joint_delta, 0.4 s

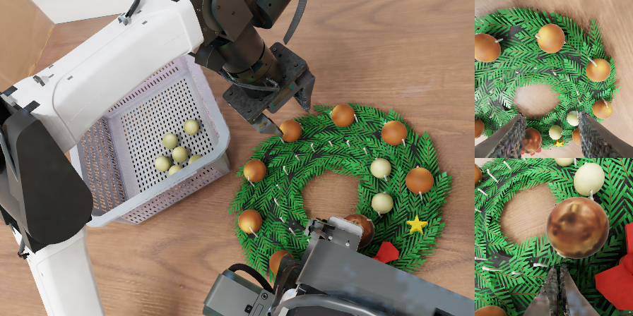R joints 72 100 36 -5 44 84, 206 -9 33, 74 1 -67, -23 -93 -27, 0. L joints -26 121 107 -72 4 -76, 372 50 133, 2 -9 -100, 75 -66 7, 44. Camera -2 -201 699, 43 44 -79, 21 -90 -39

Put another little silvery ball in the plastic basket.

R500513479510489501500 L405541502546488548501
